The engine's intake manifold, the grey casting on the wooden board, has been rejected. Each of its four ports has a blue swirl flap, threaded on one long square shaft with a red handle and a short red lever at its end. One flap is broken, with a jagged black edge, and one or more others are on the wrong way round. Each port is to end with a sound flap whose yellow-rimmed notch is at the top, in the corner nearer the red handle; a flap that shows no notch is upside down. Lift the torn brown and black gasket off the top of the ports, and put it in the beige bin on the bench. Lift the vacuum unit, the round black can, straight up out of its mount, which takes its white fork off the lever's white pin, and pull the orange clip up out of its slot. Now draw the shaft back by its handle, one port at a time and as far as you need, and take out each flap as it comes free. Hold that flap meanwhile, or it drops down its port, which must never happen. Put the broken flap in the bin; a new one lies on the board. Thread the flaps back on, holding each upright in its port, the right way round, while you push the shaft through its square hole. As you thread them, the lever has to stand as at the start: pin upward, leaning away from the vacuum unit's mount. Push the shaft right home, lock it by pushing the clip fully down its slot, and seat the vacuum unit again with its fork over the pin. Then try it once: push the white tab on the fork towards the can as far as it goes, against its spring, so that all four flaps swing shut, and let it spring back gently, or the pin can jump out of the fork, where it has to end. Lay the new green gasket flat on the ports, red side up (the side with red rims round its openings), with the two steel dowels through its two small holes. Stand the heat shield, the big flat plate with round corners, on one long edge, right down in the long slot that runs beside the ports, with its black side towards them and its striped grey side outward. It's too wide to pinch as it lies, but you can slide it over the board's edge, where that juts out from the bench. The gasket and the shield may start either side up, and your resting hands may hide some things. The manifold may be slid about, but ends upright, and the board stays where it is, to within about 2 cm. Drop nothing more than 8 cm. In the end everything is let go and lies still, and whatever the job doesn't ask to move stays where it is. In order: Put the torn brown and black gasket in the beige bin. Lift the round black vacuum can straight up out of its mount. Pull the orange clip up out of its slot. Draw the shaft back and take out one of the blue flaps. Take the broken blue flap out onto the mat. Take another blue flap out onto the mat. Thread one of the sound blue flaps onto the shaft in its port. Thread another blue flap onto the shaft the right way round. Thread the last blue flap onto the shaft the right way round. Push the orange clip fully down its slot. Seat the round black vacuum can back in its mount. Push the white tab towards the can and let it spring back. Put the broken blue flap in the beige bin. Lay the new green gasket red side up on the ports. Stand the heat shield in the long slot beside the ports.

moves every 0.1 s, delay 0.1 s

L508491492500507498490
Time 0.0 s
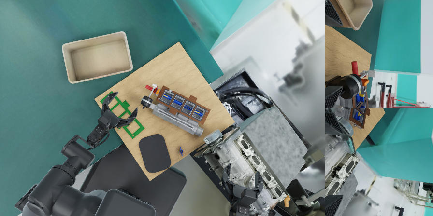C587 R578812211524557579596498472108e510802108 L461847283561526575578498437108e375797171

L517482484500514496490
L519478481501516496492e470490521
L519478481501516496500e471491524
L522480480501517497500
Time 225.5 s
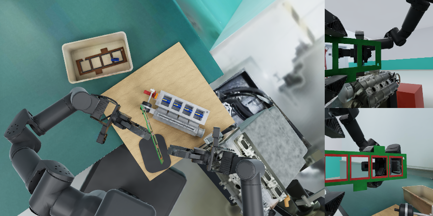C587 R496809227403508521509600502100e569776145 L486811237587494452509600504078e368788236

hold
R493501502
R486502503501499500500
R484502501
R490502500
R492501499
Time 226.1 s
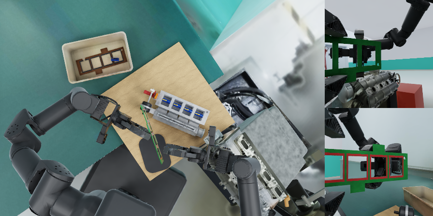C587 R492810228402508520509600503100e569778146 L486810237587494452509600504078e368788236

R492501498
R492501497e502497499
R493501498e502496500
R494501497
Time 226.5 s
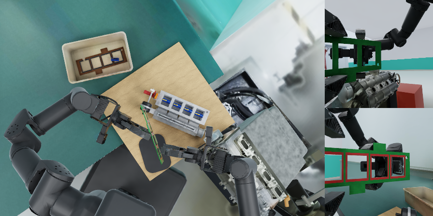C587 R489810228402508520509600503100e569778146 L486810237587494451509600504078e368788236

R494501498
R494501498
R496501498
R498501499
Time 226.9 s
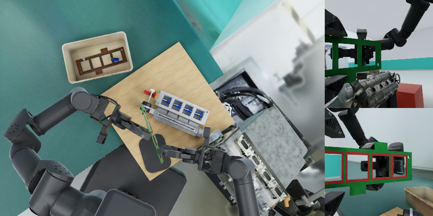C587 R487811227402508520509600503100e569778146 L486810237587494451509600504078e368788235

R499501500
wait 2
R499500500500500500492
R499500500500500500492
R500500499500500500484
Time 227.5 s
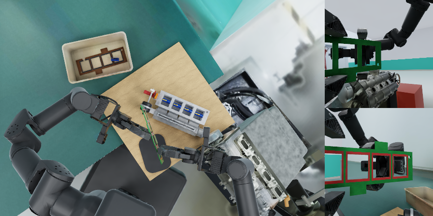C587 R487811227402508520509600503097e569778145 L486810237587494451509600504078e368788235

R500500499499500500484
R500500500499500500484
R500501500500500500484
R500500500500500500484
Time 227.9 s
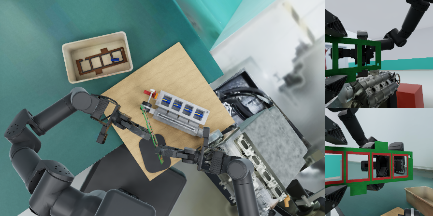C587 R486811227402508520509600503079e569778145 L486810237587494451509600504078e368788235

R500501500500500500484
R500501500500500500492
R500501500500500500492
R500501500500500500492
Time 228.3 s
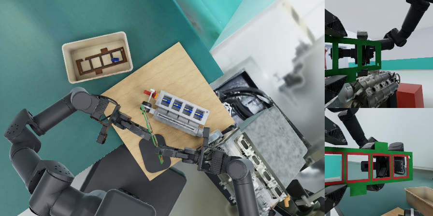C587 R486811227402508520509600503078e569778145 L486810237587494451509600504078e368788235

hold
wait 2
L500499500500500500517
L500499500500500500517
L500500500500500500514
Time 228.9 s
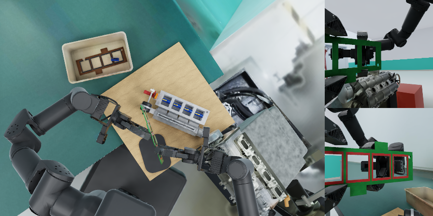C587 R486811227402508520509600503078e569778146 L486810237587494451509600503084e368788235

L500503501501499500506
L500503501
L499503500
L499503500
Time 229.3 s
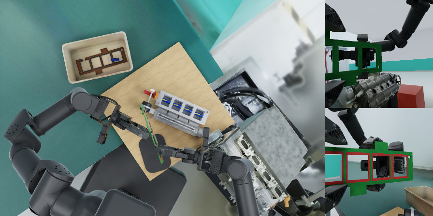C587 R486811227402508520509600503078e569778145 L486809237587493452510599504094e367787235

L499504500
L485505502
L471506505
L467510510500500505492
L471511511500499508492
